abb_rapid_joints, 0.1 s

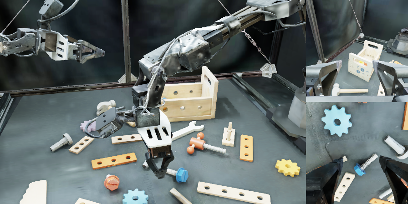R joints 13 32 -13 0 71 15, -110 2 59, 0 -2 -100, 100 -3 0, 61. L joints 25 -23 59 1 -23 -6, 166 112 232, 40 -89 -23, -90 -43 9, 61. Camera -589 108 469, 87 -18 -47, -20 -98 0
T_ROB_R: MoveAbsJ [12.8,31.9,-12.9,0.1,70.8,15.3], vmax, fine, tool0;
T_ROB_R: g_MoveTo 61.2;
T_ROB_L: MoveAbsJ [25.2,-22.8,58.6,1.2,-23.2,-6.4], vmax, fine, tool0;
T_ROB_L: g_MoveTo 61.2;

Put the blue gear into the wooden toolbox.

T_ROB_R: MoveAbsJ [13.2,34.0,-16.9,0.2,72.5,22.6], vmax, fine, tool0;
T_ROB_L: MoveAbsJ [25.5,-23.1,58.3,1.4,-23.1,-6.2], vmax, fine, tool0;
